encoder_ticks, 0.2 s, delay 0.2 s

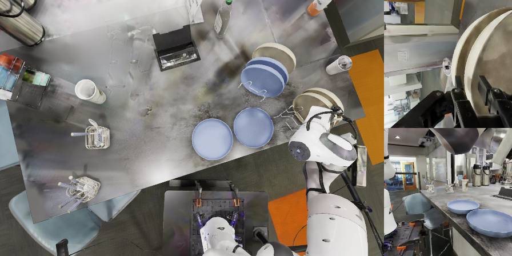R joints -16 14 -20 -111 -107 165 30, 613 -423 232, 50 -72 -47, -28 38 -88, 28. Camera 450 206 988, 10 -6 -99, 2 -100 6
1867,2210,1819,780,830,3927,2389,28

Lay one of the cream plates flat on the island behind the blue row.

1857,2232,1818,804,818,3950,2403,28
